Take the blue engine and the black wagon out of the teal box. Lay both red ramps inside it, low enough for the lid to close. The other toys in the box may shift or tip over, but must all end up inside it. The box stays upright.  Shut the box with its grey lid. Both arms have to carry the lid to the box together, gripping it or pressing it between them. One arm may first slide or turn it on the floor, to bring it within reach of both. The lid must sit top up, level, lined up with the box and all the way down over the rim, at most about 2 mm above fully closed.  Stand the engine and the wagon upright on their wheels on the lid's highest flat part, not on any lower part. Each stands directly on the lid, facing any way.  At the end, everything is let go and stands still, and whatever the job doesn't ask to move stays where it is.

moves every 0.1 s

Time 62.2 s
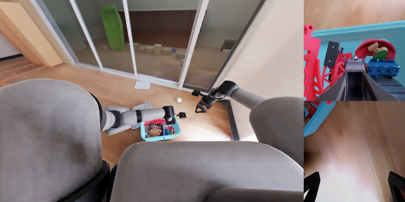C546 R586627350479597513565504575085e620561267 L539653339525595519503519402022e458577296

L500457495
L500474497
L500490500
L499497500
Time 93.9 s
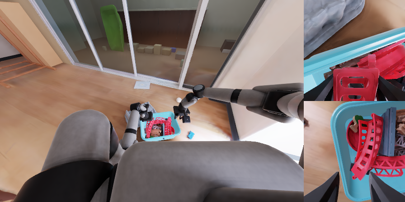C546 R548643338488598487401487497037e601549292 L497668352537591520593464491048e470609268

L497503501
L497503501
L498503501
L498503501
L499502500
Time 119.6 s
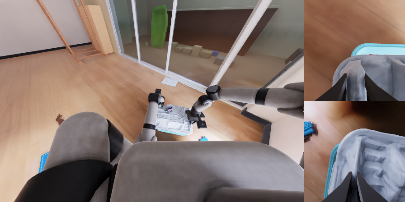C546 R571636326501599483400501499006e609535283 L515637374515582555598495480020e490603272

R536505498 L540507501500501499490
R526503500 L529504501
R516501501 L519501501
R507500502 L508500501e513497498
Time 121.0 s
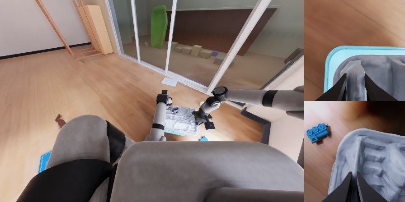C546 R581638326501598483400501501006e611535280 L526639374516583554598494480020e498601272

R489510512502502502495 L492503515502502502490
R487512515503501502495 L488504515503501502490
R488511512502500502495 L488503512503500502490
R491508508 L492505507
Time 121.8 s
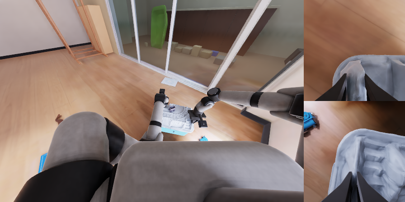C546 R576643332497599486400498503006e608541285 L521641381515580558598498479020e495600276

R493500505 L493501504
R495500503 L495504503498501500490
R496500503499499498495 L495506502497500499490
R497500502 L495505501
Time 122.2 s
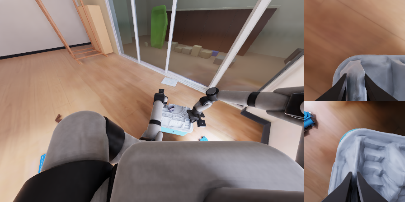C546 R574644333498599485400499503006e607542286 L520643382515581556598496478020e495599277

R497500501498499498495 L496505500
R499500500 L498506501498500499490
R498500501498500499495 L498506501
R500501500 L499504500
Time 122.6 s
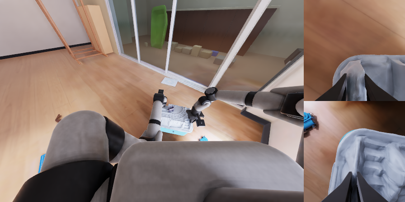C546 R574644334499599483400500503006e606543287 L520645382516582555598495479020e495599278

R501502499 L500504499
R501502499 L499504498
L499503498
L499502499
L499502499
L499502499
L498502499
L498502499
L498502498
L498502499
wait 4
R500500499500499500521 L500501499500500500521
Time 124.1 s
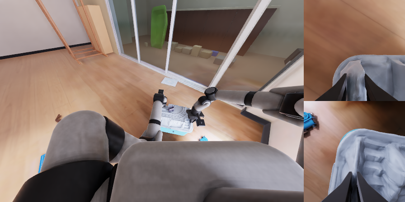C546 R574644334500598483400500503008e606543287 L520645383517582555598495479021e495599278

R500500499500499500521 L500501499500500500521
R500500499500500500516 L500500500500500500518
hold
hold
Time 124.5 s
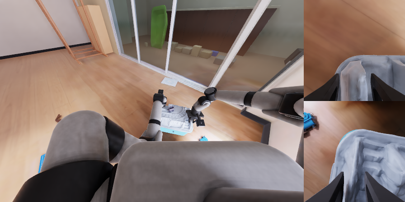C546 R574644334500598483400500502026e606543287 L520645383517582555598494479039e495599278

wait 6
R501493500 L500491499
R502485500 L499483498
R509480499500506498500 L496472498
R517479496501511495500 L493467499501501500500
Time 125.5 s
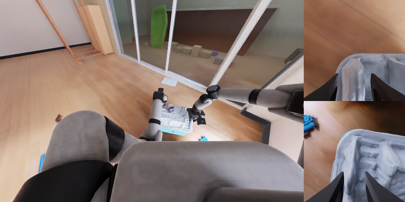C546 R574639333499599483400500508026e608539285 L519639381516582554598494479039e493600277

R528490491501523492512 L483478498505510496500
R536499488501532490512 L473489498509518493500
R541504484501535489514 L458503495510520495500
R539504483501535489509 L457506495510520495500
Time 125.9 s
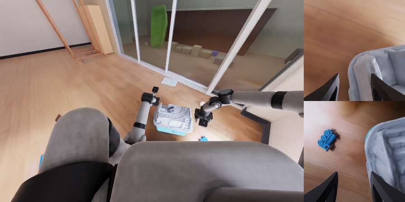C546 R585638329503599485411510545040e612532277 L511635380535574557590489458039e476603274

R536504485501535490512 L460503494511521494500
R535504486501535490509 L462502492511521493500
R533507485500535490513 L460506488510520493511
R530510484500535490509 L462510484510521493511
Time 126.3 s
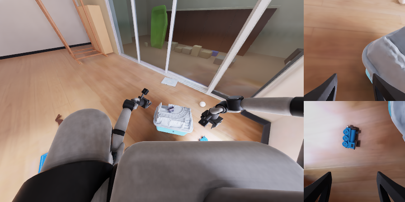C546 R599640325509598485447518583056e615528270 L495634379560559554572490431044e454603266

R524514484500535491511 L462512482509521493514
R520517484499535491507 L461514481508520493510
R517521488500535491510 L462511483509520493514
R513523490501534491507 L464508484510520493509
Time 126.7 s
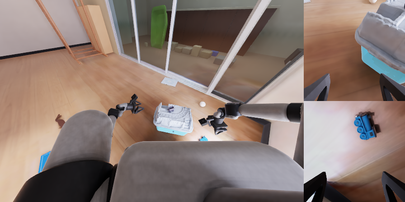C546 R610647319514597479505521598070e616532270 L478640370582543538544496410064e443600262

R511525492501534492510 L473504489507514495508
R512524493501534491507 L481498497505509497500
R513525492501535491511 L493494501504505498500
R510527490501535491508e497536505 L498495503
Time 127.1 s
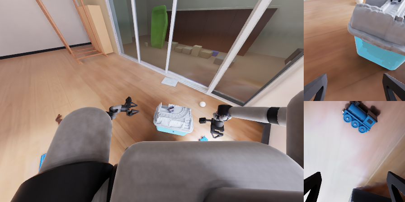C546 R615656317515596475555513583083e614543275 L471642368587539530533499406070e441597266

R507532491501534491507e494544506 L502495502
R503538491500534492500 L502496501
R496542492499532493500 L502496501
R491543496499529494500 L502496502
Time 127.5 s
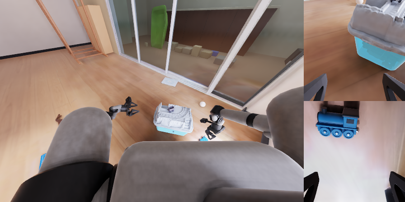C546 R619667317515595471586502552087e611559277 L471642368587538530533499406070e441597266

R489533497499520496500 L501496502
R490523496499512498500 L501498501
R494510497499506500500
R499503498
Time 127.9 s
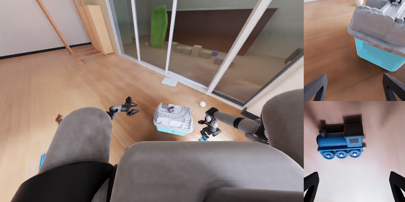C546 R615677317512594469594499534087e605571280 L471641368587538531533499406070e442597266

R501500498
R501500498
R501500498
hold
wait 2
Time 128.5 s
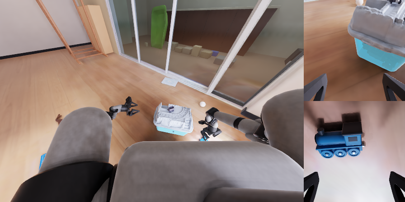C546 R616677316512594468594499533087e604571280 L471641368587538531533499406070e442597266

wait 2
R494508502500497500500
R489516505500494500500
R487513506500495501500
R485512506500495502500
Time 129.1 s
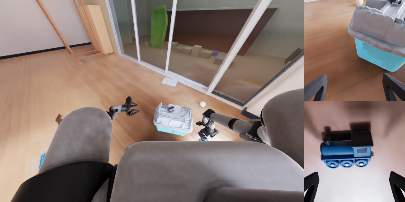C546 R612681317513594468593500537087e601574282 L471641368587538531533499406070e442597266

R491511507500495501500
R493511504500496500500
R493510503
R494510503
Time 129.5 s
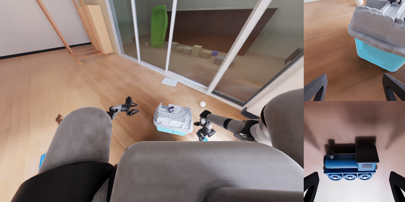C546 R611685318514594468592499540087e598576284 L471641368587538531533499406070e442597266

R497509501
R498506501
R497506501
R497508501
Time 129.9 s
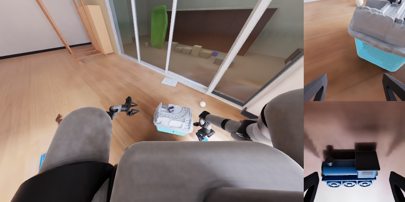C546 R611687319515594468591499540087e595577285 L471641368587538531533499406070e442597266

R497509500
R495508500
R496505500500499501460
R497503501500499501460
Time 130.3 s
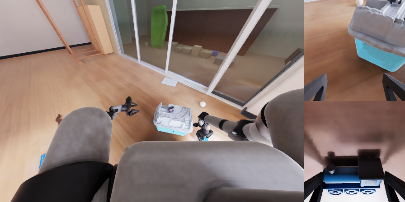C546 R610689319515594468591499540073e593578286 L471641368587538531533499406070e442597266

R499502501500499501460
R499501500500499501460
R498501500500499501460
R498501501501499501460
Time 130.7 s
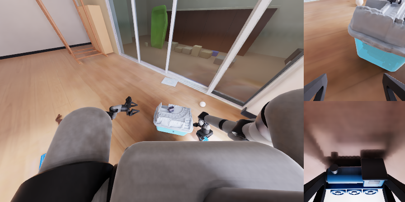C546 R610689319515594468591499540066e593578286 L471641368587538531533499406070e442597266

R498501501
R498502500
hold
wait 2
R501494499502500501490
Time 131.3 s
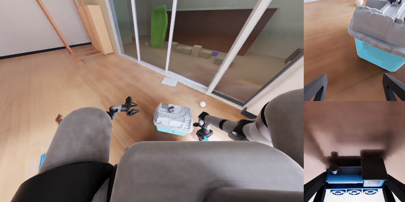C546 R610689319514594469591500541066e595577284 L471641368587538531533499406070e442597266

R502487499503500502490
R508471499511500504490
R517457499519501505490
R524449498525501508490
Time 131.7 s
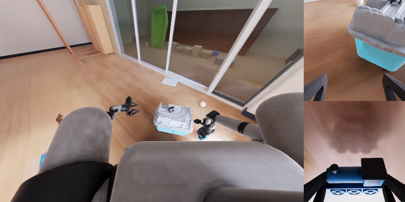C546 R607677322501600492591503542066e610568272 L471641368587538531533499406070e442597266

R528446497527502508490
R516447502522494512490
R505449511517486516490
R494449522516482519490
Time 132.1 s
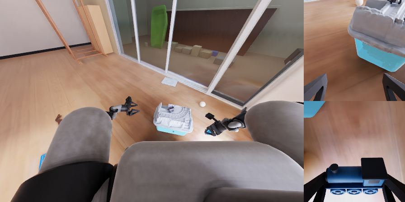C546 R609657326476595522584509554066e622545260 L471641368587538531533499406070e442597266

R490449527517481518490
R483453529517481519490
R480455531517481519490
R474465529515483517490
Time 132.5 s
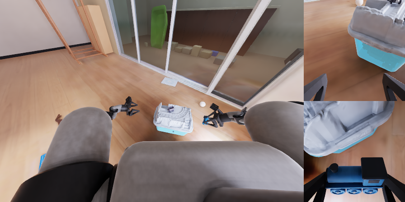C546 R599638338443576531562514577066e623539259 L471641368587538531533499406070e442597266

R465472528514483516490
R453478528514483518490
R450481529514483518490
R450486527513484517490
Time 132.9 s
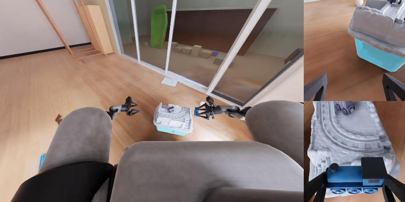C546 R582629349419553527536509593066e621552262 L471641368587538531533499406070e442597266

R449489526512485517490
R451495523508491512490e480548511
R453499523505496507490e480538511
R454501520504497506490
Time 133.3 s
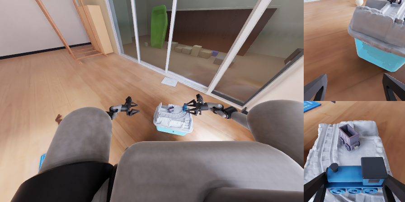C546 R563628358410537521524503597066e614569266 L471641368587538531533499406070e442597266

R457503519504498506490
R475507513502499503490
R491509506
R501505503
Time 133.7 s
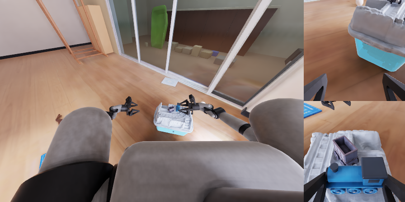C546 R553632361408533520522502598066e608577270 L471641368587538531533499406070e442597266

R501501502
R500498502
R501497502
R501498502
R501498502
R501498502
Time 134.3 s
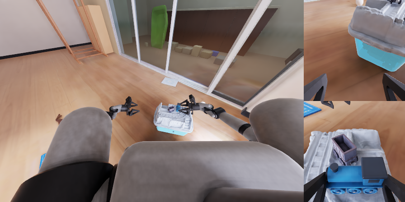C546 R554632361408533520522502598066e608577270 L471641368587538531533499406070e442597266

hold
hold
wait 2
R500503500500500501490
R500506500
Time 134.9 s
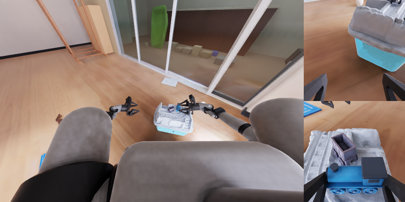C546 R554632361408533520522502598066e607577270 L471641368587538531533499406070e442597266

R499507500501500502490
R499504501
R499505501
R499503500500500501521
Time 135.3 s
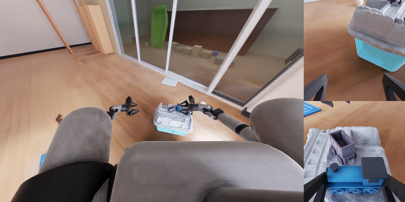C546 R554635362407532520522502598066e605579271 L471641368587538531533499406070e442597266

R500501500500500501521
R501499500501500501518
hold
hold
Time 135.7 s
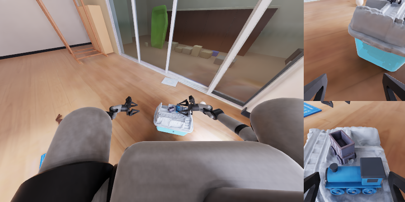C546 R554635362407531520521501598084e605580271 L471641368587538531533499406070e442597266

hold
hold
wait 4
R505488499
R510476497
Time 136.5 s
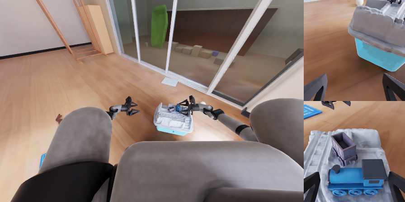C546 R554634361407530520521501598084e606580271 L471641368587538531533499406070e442597266

R515465497498500493500
R516461498497500487500
R516454500498500482500
R517453500497500481500
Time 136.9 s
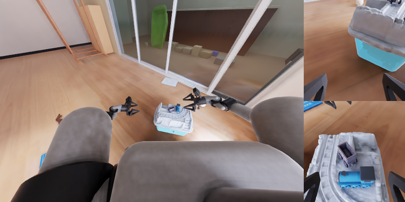C546 R560617360413547518521502598084e617562268 L471641368587538531533499406070e442597266

R511471499498500488500
R505490501500501495500
R499504498
R498504498
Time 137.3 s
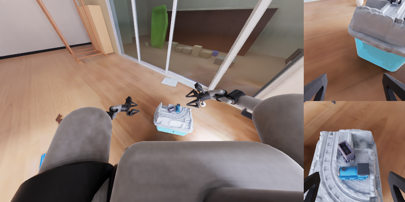C546 R562611360417553518521501598084e619553268 L471641368587538531533499406070e442597266

hold
hold
hold
hold
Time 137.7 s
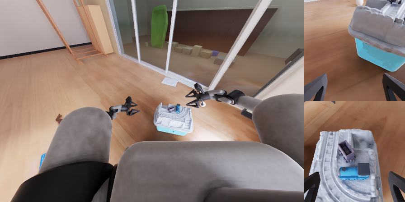C546 R562612360417554518522501598084e619553268 L471641368587538531533499406070e442597266

hold
hold
hold
hold
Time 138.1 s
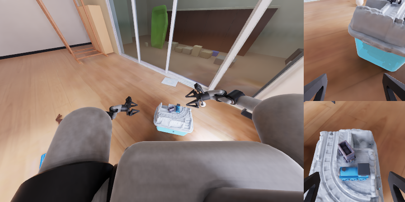C546 R562612360417554518522501598084e619553268 L471641368587538531533499406070e442597266

hold
hold
hold
hold
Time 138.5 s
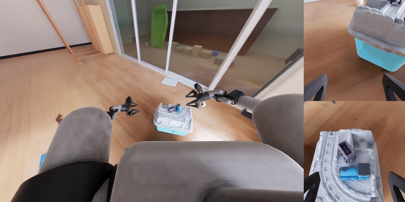C546 R562612360417554518522501598084e619553268 L471641368587538531533499406070e442597266

hold
hold
hold
hold
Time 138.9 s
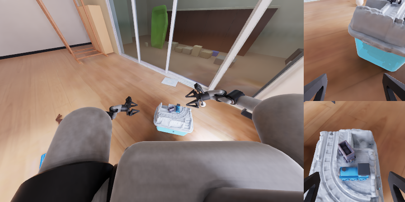C546 R562612360417554518522501598084e619553268 L471641368587538531533499406070e442597266

done
